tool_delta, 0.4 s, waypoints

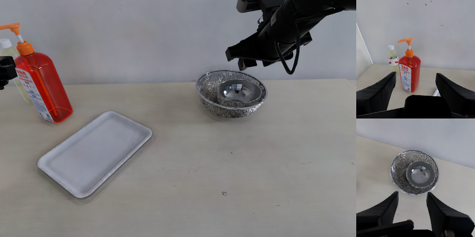R 163 229 448, -9 77 63, 98 -5 21, 52. L -358 186 375, -8 25 97, 100 0 8, 73. Camera 457, -1 66 75, 100 2 0

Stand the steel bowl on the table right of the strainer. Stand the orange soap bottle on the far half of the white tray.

R491464628499477489488 L497476588506506499494
